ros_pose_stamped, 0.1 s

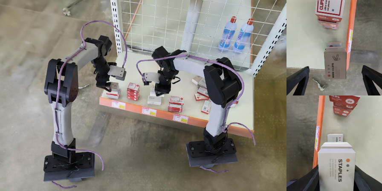R 283 -108 97, 5 25 -97, 98 -20 0, 36. L 344 112 110, -6 -25 -97, -96 26 0, 84. Camera -377 32 1050, 56 -6 -83, -10 -99 0
right_pose: {position: {x: 0.2825, y: -0.1083, z: 0.0973}, orientation: {x: -0.768, y: -0.627, z: -0.101, w: 0.083}}
right_gripper: {position: 0.0363}
left_pose: {position: {x: 0.3444, y: 0.1118, z: 0.1102}, orientation: {x: 0.602, y: -0.788, z: 0.079, w: 0.101}}
left_gripper: {position: 0.0840}

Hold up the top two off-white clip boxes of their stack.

right_pose: {position: {x: 0.2891, y: -0.0932, z: 0.0602}, orientation: {x: -0.773, y: -0.619, z: -0.109, w: 0.079}}
right_gripper: {position: 0.0000}
left_pose: {position: {x: 0.3490, y: 0.1104, z: 0.0645}, orientation: {x: 0.603, y: -0.787, z: 0.077, w: 0.102}}
left_gripper: {position: 0.0845}
